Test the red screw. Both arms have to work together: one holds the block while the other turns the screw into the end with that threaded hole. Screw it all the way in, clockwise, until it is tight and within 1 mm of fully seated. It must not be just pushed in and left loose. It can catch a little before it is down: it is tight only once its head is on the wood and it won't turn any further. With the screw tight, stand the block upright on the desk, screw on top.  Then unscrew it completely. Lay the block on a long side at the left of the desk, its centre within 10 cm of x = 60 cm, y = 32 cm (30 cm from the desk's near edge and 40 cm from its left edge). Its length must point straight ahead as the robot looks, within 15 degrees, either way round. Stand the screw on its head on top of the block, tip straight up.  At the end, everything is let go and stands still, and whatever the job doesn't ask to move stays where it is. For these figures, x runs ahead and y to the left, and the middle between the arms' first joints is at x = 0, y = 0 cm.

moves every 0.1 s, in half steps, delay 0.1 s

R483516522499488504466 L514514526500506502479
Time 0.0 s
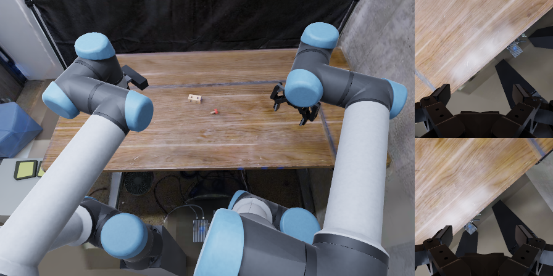C558 R560664368501600498575498434085 L433663365499600501575501434085

R465532543499474508466 L529526553499510504479
R441554574498454516466 L550548590501518506479
R421574598499438522490 L567564621501524508490
R406588616500424526481 L579576641501530510487
R399596625502416529495 L587584654501534510500
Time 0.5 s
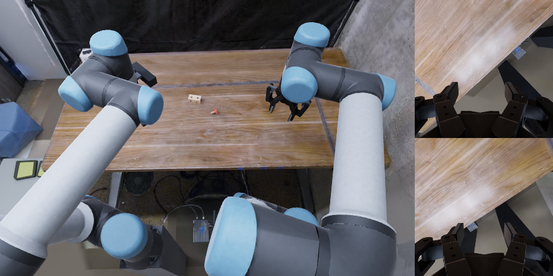C558 R555669376496600497585502447053 L438667374497600501571503429064

R394602630506408531500 L590588659500536512500
R392604632507404533500 L592592661500538512500
R392606630511400536500 L592594661498540514500
R393606628515398538500 L592596661498540514500
R397604623519398539500 L592598661498544516500
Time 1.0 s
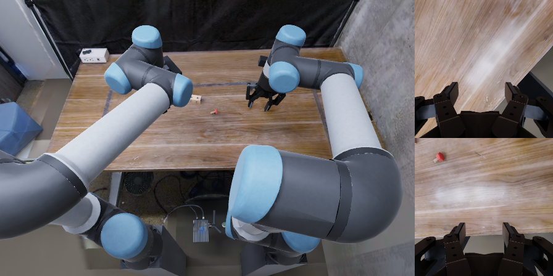C558 R540684396481598495598518492051 L451680398492600503556507417064

R400602619522396542500 L592600661497544518500
R407598612526398542500 L590604661495548518500
R412594604528398542500 L590606659495550520500
R419590595534400543500 L588610656493556521500
R424586590536402544500 L587614654491560523500
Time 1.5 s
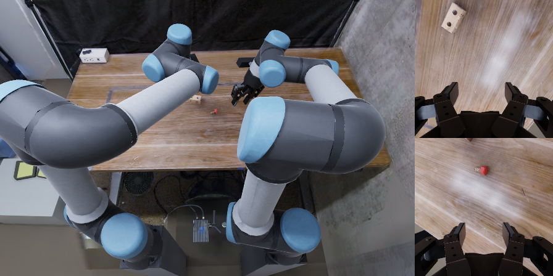C558 R525698414464593491582535546051 L465694423484599504534509407064

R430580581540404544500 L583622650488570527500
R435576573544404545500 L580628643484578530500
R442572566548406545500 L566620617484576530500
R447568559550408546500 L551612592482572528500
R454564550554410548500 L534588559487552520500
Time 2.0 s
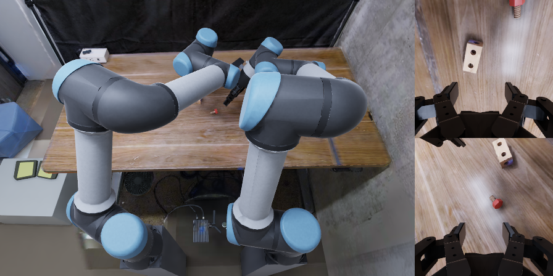C558 R515710426449585488539535585051 L477712445472596506498506400064

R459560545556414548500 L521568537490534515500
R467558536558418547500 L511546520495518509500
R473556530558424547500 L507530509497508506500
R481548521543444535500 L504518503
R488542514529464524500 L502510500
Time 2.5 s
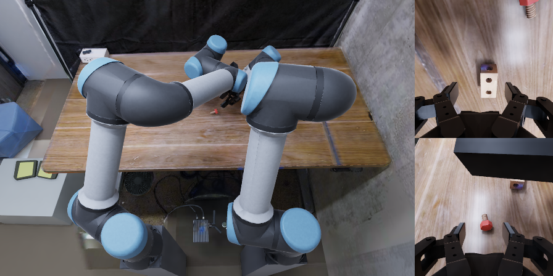C558 R509719433435575486491511599051 L480721451467594507480500402064

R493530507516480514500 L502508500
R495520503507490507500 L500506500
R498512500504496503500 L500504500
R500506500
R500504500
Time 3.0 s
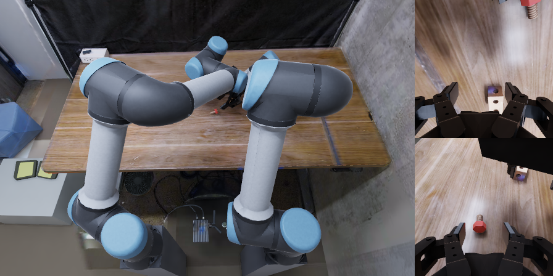C558 R508723434431571485478500598051 L480722451466594507480500402064

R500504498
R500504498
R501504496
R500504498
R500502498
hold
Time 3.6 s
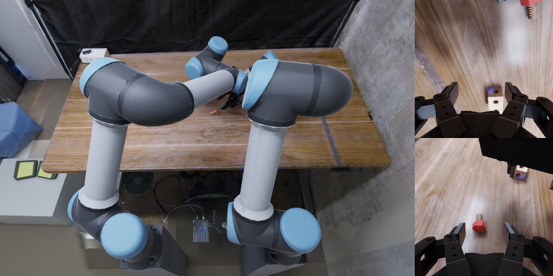C558 R508723434431571485478500598051 L480722451466594507480500402064

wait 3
R491508493500498500500 L477498495
R484518486500496500500 L451496491500498498500
R478528483 L413496485500492498500
R476536482500494500500 L384496481500488498500
R476538484500496500492 L379520483500488498487
R477540489500496500492 L381546485500488500487
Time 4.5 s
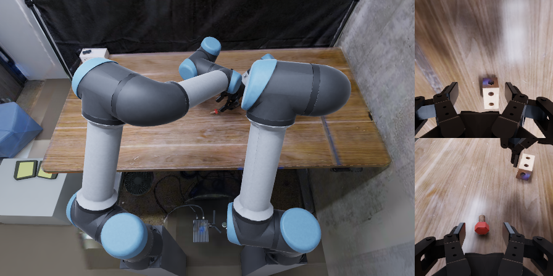C558 R506726432431571484477500597051 L472722449466594506482500402064

R479538491500498500492 L406560490500490500487
R481536493 L430566494500494500490
R483530493 L452558497500496500494
R484524496 L468550497
R488516496 L478534499
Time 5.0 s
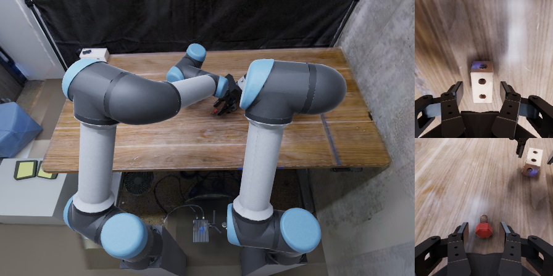C558 R504732431431571483476500597043 L460729448466594505486500401051

R492510499 L486524498
R494506499 L490514499
R496502499 L492510499
R496500499500500500460 L492506499500500500460
R496500499500500500460 L494506499500500500460
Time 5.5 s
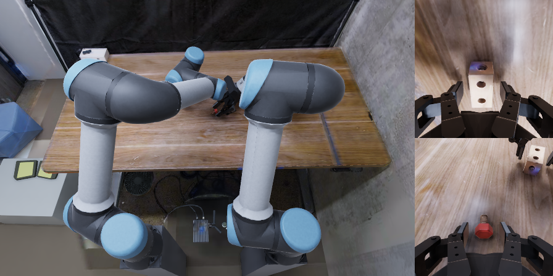C558 R503733431431571483476500597043 L458732448466594505486500401051

R496500499500500500460 L494504497500500500460
L496504497
R498500500500500500472 L498502500500500500460
R500500500500500500477 L500500500500500500472
R500500500500500500477 L500500500500500500472
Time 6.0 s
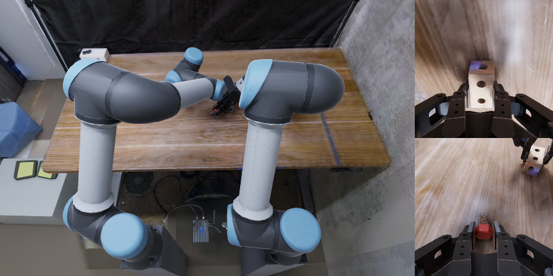C558 R502733431431571483476500597023 L457733448466594505486500401028

R502500500500500500477 L500500500498500500472
R498466500 L501480494499500492490
R494432499 L502460488498498484490
R484408496522480503490 L506448475500496456490
R476392497542460506490 L509440465502494432490
R468392495561440509490 L513442453503492411490
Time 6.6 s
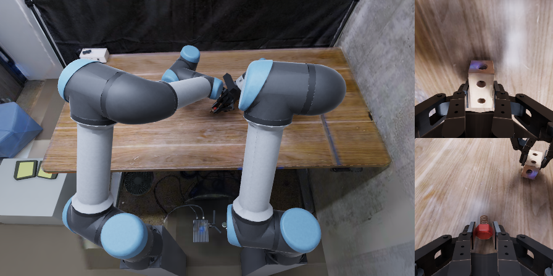C558 R502730430431571483475500597023 L457731447470595504487500401028

R462396495576428509490 L516446446502492399490
R454404493583420510490 L517452438501492393490
R451410493585416510490 L518456432500490389490
R445418492588412509490 L517462428498490389490
R443424492588412509490 L517466428498490387490
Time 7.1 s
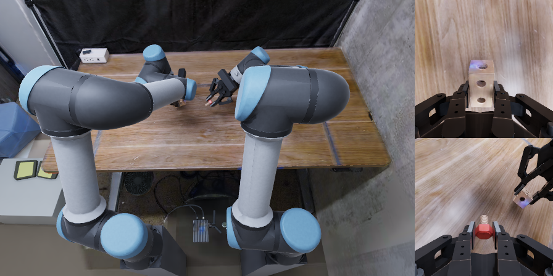C558 R495714429434573485443464574023 L459725438524597503494505400028

R441430491588410507490 L514470429496492386490
R439434491586410506490 L514474433496492386490
R437440491586408506490 L511480441494494388490
R437446491584408504490 L509484449494494388490
R437452491584408504490 L505486462493496406490
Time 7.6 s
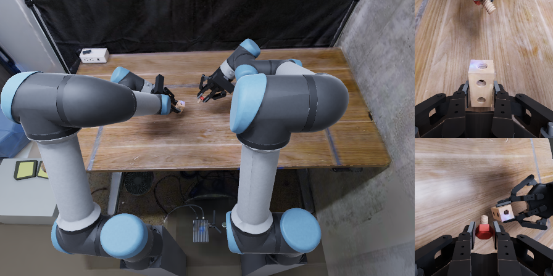C558 R486705427437577488423439519023 L461722427574568503501503400028

R439456491584408504490 L502488474495496422490
R440462493582406504490 L500490486497498449490
R440466493583406502490 L499492494498498469490
R444472494581404502490 L500494498498500484490
R446476494581404500490 L502496500499500492490
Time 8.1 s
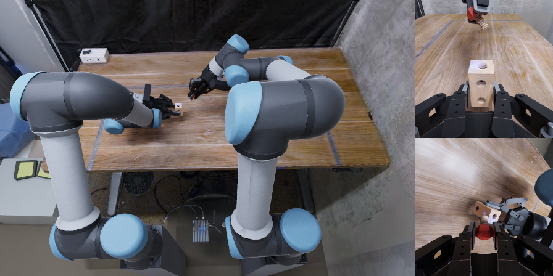C558 R477700425440580491431443456023 L461721423593537503503500400028

R450480495579402499490
R454484497579402499490
R458488498577402499490
R462492499577402497490
R460506498569412498490
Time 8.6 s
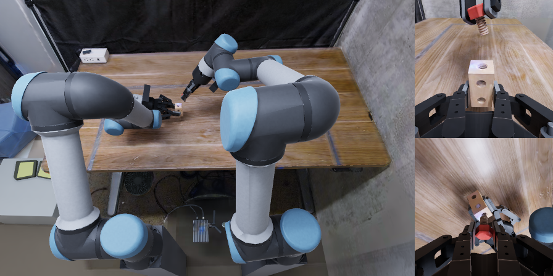C558 R469699424444582494466471411023 L462721423594534503503500400028

R458518500559422496490
R468526499541446498490
R476530499527466498490
R486524500514480498490
R494516499508490499490
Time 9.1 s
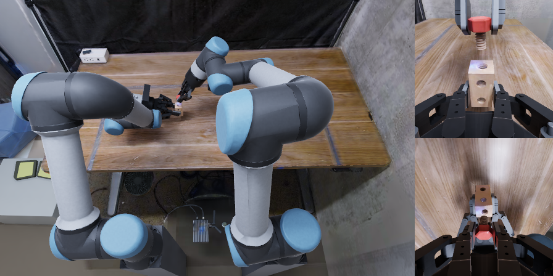C558 R464701424446584497501497400023 L462721424594534503503500400028

R498510500504496499490
R500504500
hold
hold
hold
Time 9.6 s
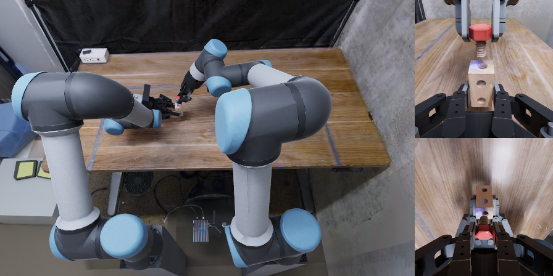C558 R463703423446584498503500400023 L462721424594534503503500400028

R500502500
R498504500
R496504497
R496504497
R496506497
R496506497
R497506495
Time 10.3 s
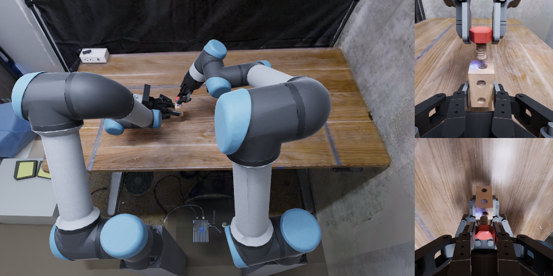C558 R463703423447585498503500400023 L462721424594534503503500400028

R495506495
R495506495
R496504497
R496506497
R498506500
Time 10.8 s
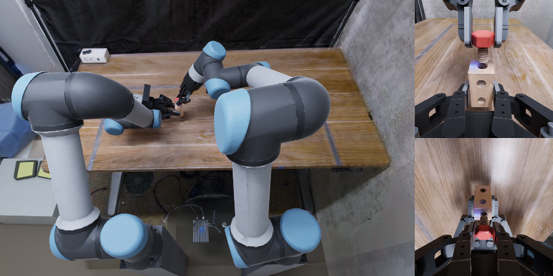C558 R462704423447585498503500400023 L462721423594534503503500400028

R498506500
R500506500
R500506500
R500506500
R500506500
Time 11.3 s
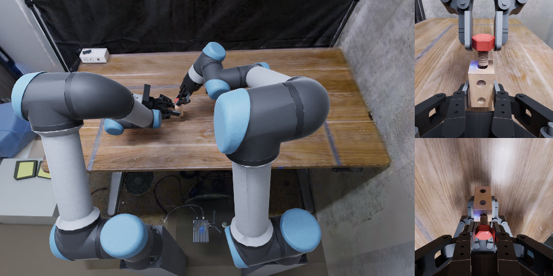C558 R462705423447585498503500400023 L462721423594534503503500400028

R500508500
R500508500
R500508500
R500508500
R500506500
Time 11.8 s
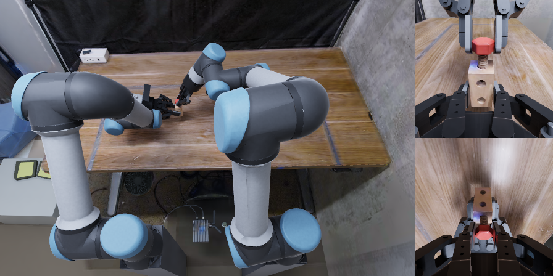C558 R462706423447585498503500400023 L462721423594534503503500400028

R500500500
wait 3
R500500500
R500502498
R500506498
R500510498
R500514498
R500516498
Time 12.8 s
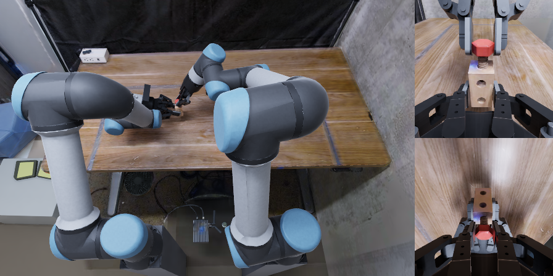C558 R462707423447585499503500400023 L462721423594534503503500400028

R500514498
R500510498
R500508498
R500506498
R500504498
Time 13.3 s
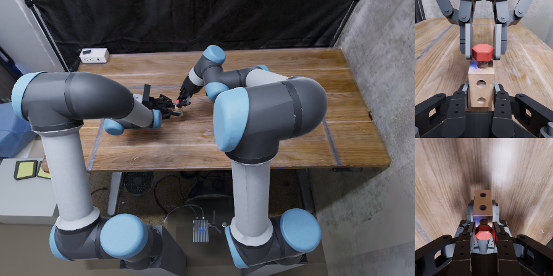C558 R462708423447585499503501400023 L462721423594534503503500400028

hold
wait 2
R500502498500500500520
R500502498500500500520
R500502498500500500520
R500502498500500500520
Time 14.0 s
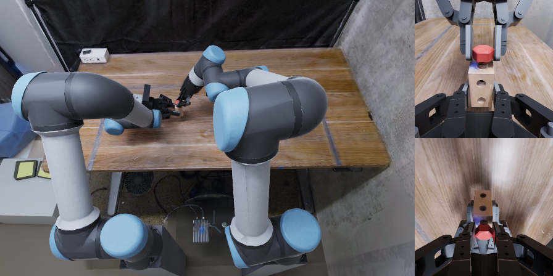C558 R462708422447585499503501400026 L462721423594534503503500400028

R498500500506490487513
R498500500514478472500
R496498501521458453500
R495496503525444437500
R493496503525432425500
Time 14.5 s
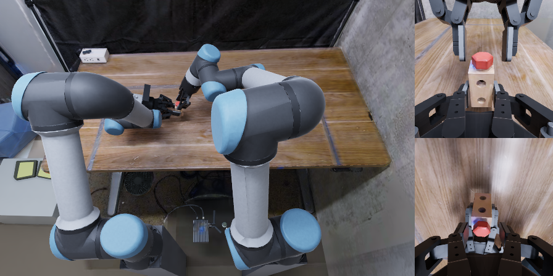C558 R462709422456590498512504401043 L462721423594534503503500400028

R493496505522424418500
R495494503516432430500
R495494503511444441500
R497494504508462461500
R497494504503476476500
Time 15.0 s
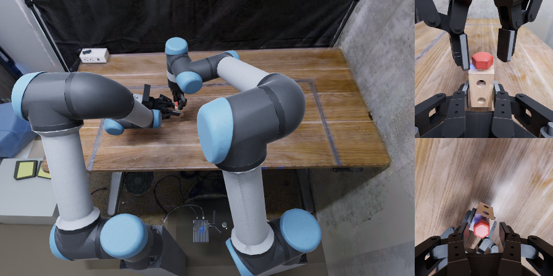C558 R461710422492600499546503411043 L462721423594534503503500400028

R497494504502488488500
R497494504501494494500
R497496504
R497496504
R497496504
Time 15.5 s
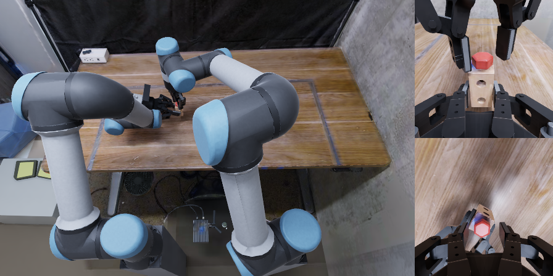C558 R461709422500600499553499415043 L462721423594534503503500400028

R499496504
hold
hold
hold
hold
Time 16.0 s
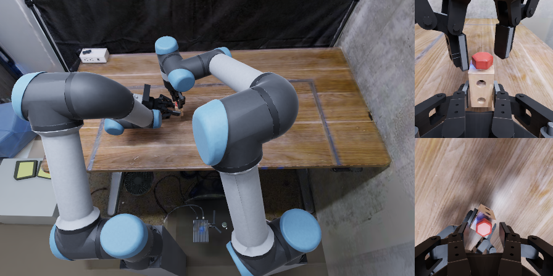C558 R461709423500600500553500415043 L462721423594534503503500400028

hold
R502502500500508500500
R504502503500516500500
R504502503500516500500
R502502500500514500500
R502502500500510500460
R502500500500506500460
R502500500500504500460
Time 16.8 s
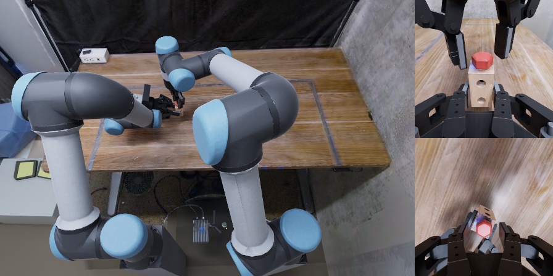C558 R461709423500600500547500412042 L462721423594534503503500400028

hold
R500502500500500500472
R500502500500500500480
R500500500500500500479
R500500500500522500479
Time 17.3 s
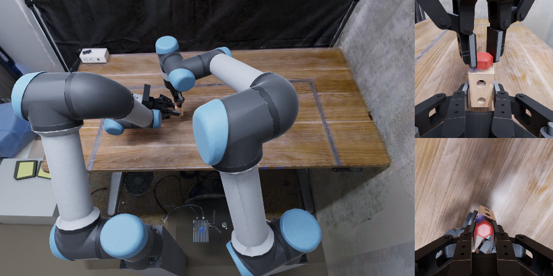C558 R461709423500600500546500411020 L462721423594534503503500400028

R500502500500546500490
R500502500500566500490
R500504500500582500490
R500504500500588500490
R500504500500592500490
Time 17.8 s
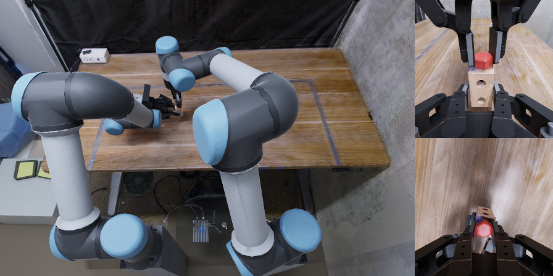C558 R461709423500600500524500403020 L462721424594535503503500400028

R500504500500594500490
R500504500500594500490
R500504500500594500490
R500504500500594500490
R500504500500594500490
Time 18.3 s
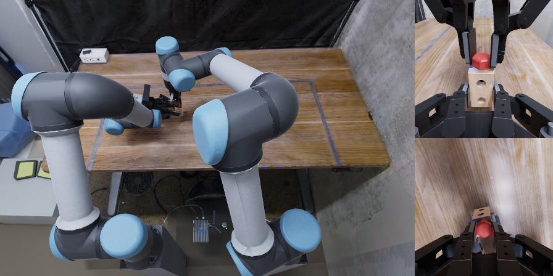C558 R461709423500600500475500403020 L462721424594535503503500400028

R500504500500596500490
R500504500500596500490
R500504500500596500490
R500504500500594500490
R502504500500594500490
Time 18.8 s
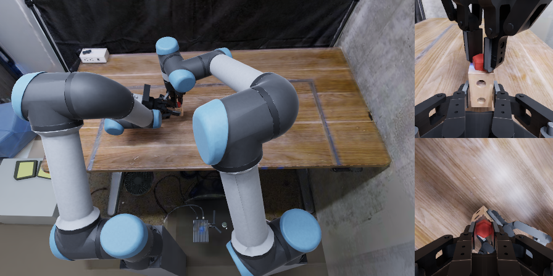C558 R461709423500600500435500424020 L462721424594534503503500400028

R502504500500594500490
R502504500500594500490
R502504500500596500490
R502504500500596500490
R502504500500596500490
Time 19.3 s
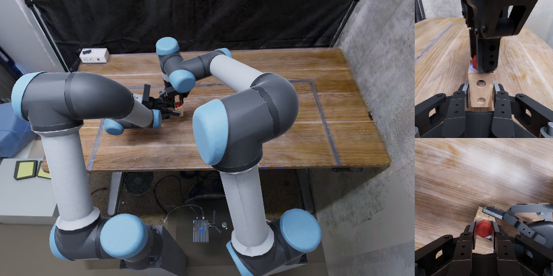C558 R461709423500600500405500469020 L462721424594535503503500400028

R502504500500596500490
R502502500500594500490
R502502500500594500490
R502502500500594500490
R500500500500500500490
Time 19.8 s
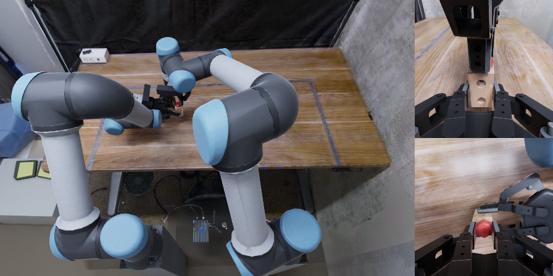C558 R461709423499600500402499518021 L462721424594535503503500400028

R500500500500500500490
R500498500500482500490
R500496498500486500490
R500494498500492500490
R500494498
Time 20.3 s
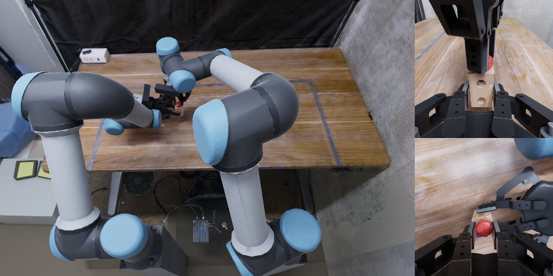C558 R461709423499600501403499524022 L462721423594534503503500400028

R501492496
R501492496
R500494498
R500494498500508500490
R500494498500516500490
R500494498500526500490
R500494498500532500490
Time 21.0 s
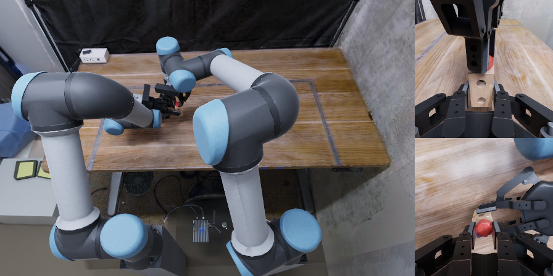C558 R461709423499600501403499526022 L462721424594534503503500400028

R500496498500536500490
R500496498500536500490
R500500500500500500490
R500500500500500500490
R500500500500494500490
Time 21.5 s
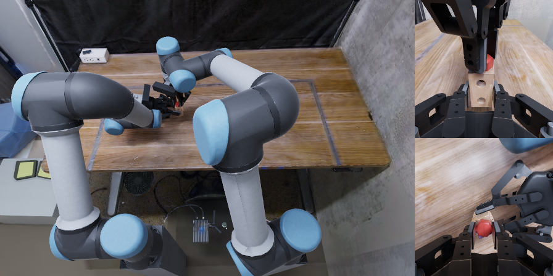C558 R461709423499600501408499540022 L462721424594534503503500400028

hold
hold
hold
R500500500500500500520
R500498500500500500520
